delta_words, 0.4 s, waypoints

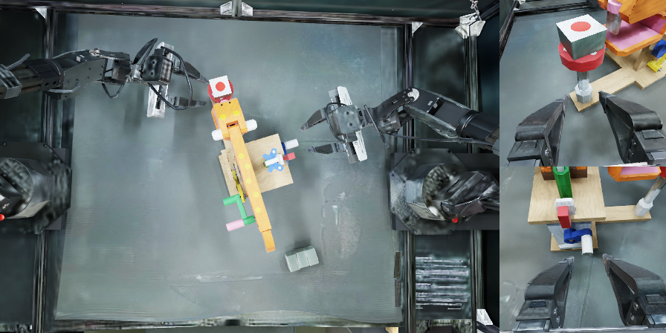R 167 737 99, -76 62 -23, -27 2 96, 36. L -58 766 204, 90 42 -12, -14 2 -99, 40. Camera 846, 6 100 5, 100 -6 0

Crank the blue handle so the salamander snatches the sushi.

R left 24 down 21 near 7 close 1 L right 34 down 17 near 7 tipaway 0 open 1
